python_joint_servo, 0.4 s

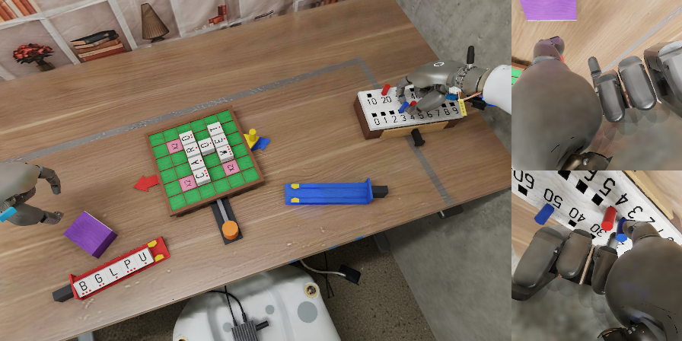R joints -58 -64 5 -74 -29 27 31, 532 -516 81, 0 0 -100, -98 19 0, 11, tips -57 -153 227, -56 -172 228, -30 -138 133, -6 -138 135, 8 -150 123. L joints 55 67 8 -113 26 -3 -32, 530 291 150, 0 0 -100, 100 -1 0, 40, tips -67 140 221, -68 192 223, -35 150 122, -17 156 123, 5 158 114. Camera 173 11 783, 41 -15 -90, -35 -94 0
right.servo_j([-1.020, -1.111, 0.091, -1.284, -0.502, 0.473, 0.538])
right.gripper.move(0.011)
right.move_thumb(-0.057, -0.153, 0.227)
right.move_index(-0.056, -0.172, 0.228)
right.move_middle(-0.030, -0.138, 0.133)
right.move_ring(-0.006, -0.138, 0.135)
right.move_little(0.008, -0.150, 0.123)
left.servo_j([0.953, 1.171, 0.147, -1.964, 0.458, -0.058, -0.565])
left.gripper.move(0.040)
left.move_thumb(-0.067, 0.140, 0.221)
left.move_index(-0.068, 0.192, 0.223)
left.move_middle(-0.035, 0.150, 0.122)
left.move_ring(-0.017, 0.156, 0.123)
left.move_little(0.005, 0.158, 0.114)

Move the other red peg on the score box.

right.servo_j([-1.022, -1.110, 0.089, -1.283, -0.504, 0.473, 0.538])
right.gripper.move(0.028)
right.move_thumb(-0.061, -0.146, 0.230)
right.move_index(-0.058, -0.178, 0.230)
left.gripper.move(0.042)
left.move_thumb(-0.067, 0.141, 0.221)
left.move_index(-0.068, 0.191, 0.222)
